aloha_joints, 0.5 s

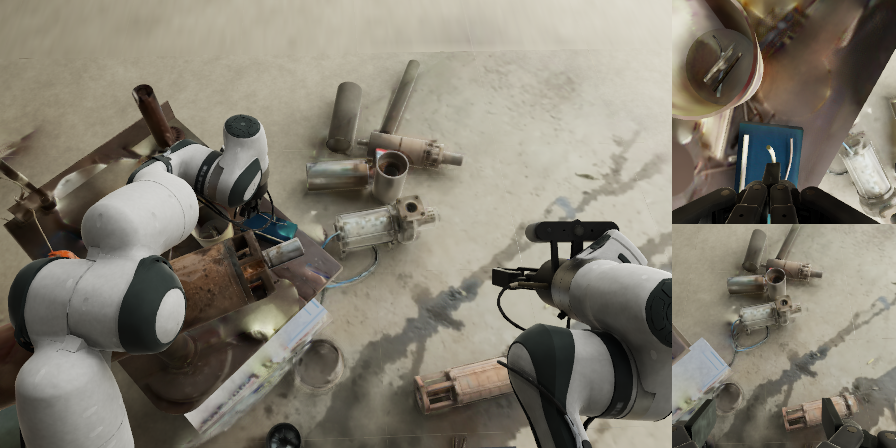R joints -2 -64 -10 -163 -6 127 -6, 348 -364 390, 47 1 -88, -2 -100 -2, 89. L joints -2 37 -13 -99 16 134 -96, 654 165 82, 1 7 -100, 95 -31 -1, 2. Camera 71 -13 1158, 44 -3 -90, -3 -100 1
[-0.033, 0.648, -0.226, -1.722, 0.285, 2.334, -1.677, 0.02, -0.030, -1.113, -0.182, -2.852, -0.100, 2.223, -0.097, 0.99]

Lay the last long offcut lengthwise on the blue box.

[-0.072, 0.632, -0.199, -1.810, 0.301, 2.409, -1.767, 0.00, -0.030, -1.113, -0.182, -2.852, -0.100, 2.223, -0.097, 0.99]
